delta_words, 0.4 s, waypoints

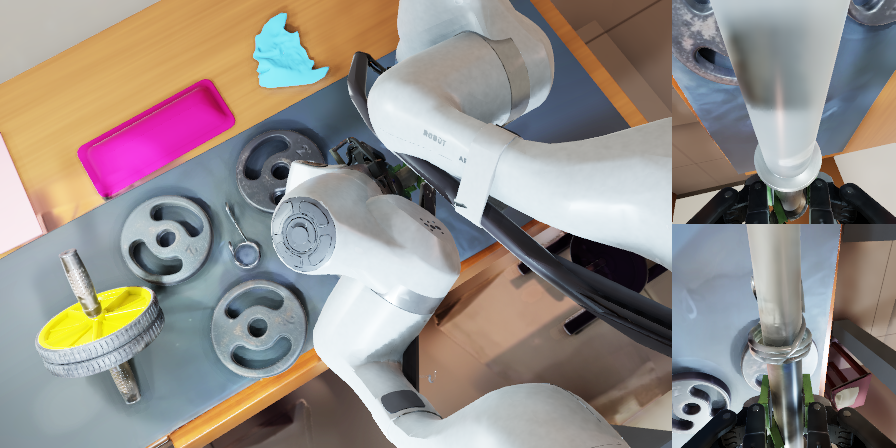R 116 843 300, 3 96 -27, 51 -25 -83, 28. L 87 848 285, 34 84 42, -54 -19 82, 28. Camera 1005, 0 97 26, 100 0 0

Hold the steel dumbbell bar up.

R right 0 open 40 L right 0 close 28
